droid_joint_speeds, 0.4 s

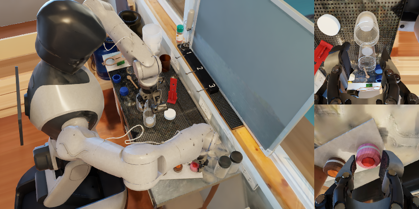R joints 49 -44 -62 -89 17 -21 61, 438 -361 29, 0 0 -100, 72 -70 0, 43. L joints -54 -92 29 -89 -41 -20 -66, 327 -58 160, 1 0 -100, -100 0 -1, 50. Camera 106 -749 1082, 22 58 -78, 93 -36 0

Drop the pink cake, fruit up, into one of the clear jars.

[0.08, 0.02, 0.01, -0.02, 0.04, -0.02, 0.07, 1.00, -0.08, 0.07, 0.00, -0.10, -0.02, 0.05, -0.04, 0.53]
